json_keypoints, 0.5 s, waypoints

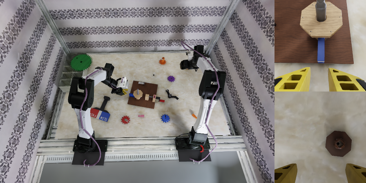R 545 -355 68, 51 8 -86, 9 -100 -4, 58. L 339 97 65, -13 -70 -70, -98 21 -2, 20. Camera -177 22 957, 50 0 -87, -2 -100 -1
{"right": {"points": [484.3, -364.8, 170.5, 541.7, -315.7, 69.3, 548.7, -393.8, 65.8]}, "left": {"points": [355.4, 181.2, 149.0, 319.5, 101.5, 64.3, 358.9, 92.9, 65.3]}}

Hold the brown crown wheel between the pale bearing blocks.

{"right": {"points": [497.8, -378.6, 157.8, 556.7, -337.8, 53.8, 556.6, -416.8, 52.7]}, "left": {"points": [355.4, 181.2, 149.0, 319.7, 101.5, 64.4, 358.6, 93.0, 65.3]}}
